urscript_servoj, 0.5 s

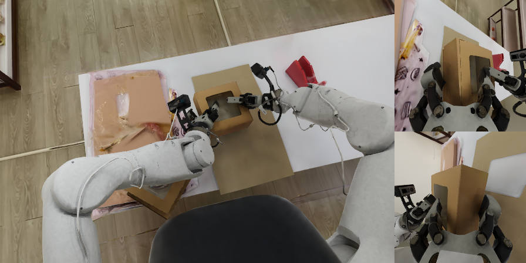R joints -156 58 99 -73 88 -47 21, 531 -214 126, 43 77 -47, 14 -57 -81, 90. L joints -13 -91 37 -86 -93 16 43, 518 -106 147, 76 -36 -55, 3 -82 57, 82. Camera 183 7 999, 29 -7 -95, -24 -97 0
servoj([-2.7156, 1.0054, 1.7364, -1.2761, 1.5309, -0.8279, 0.3659]) # right
rq_move(64) # right
servoj([-0.2225, -1.5828, 0.6537, -1.5073, -1.6187, 0.2813, 0.7574]) # left
rq_move(81) # left

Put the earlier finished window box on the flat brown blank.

servoj([-2.8346, 0.8821, 1.8495, -1.0714, 1.4620, -0.8991, 0.6207]) # right
rq_move(69) # right
servoj([-0.0754, -1.7930, 0.5766, -1.3549, -1.7485, 0.3252, 0.9675]) # left
rq_move(85) # left
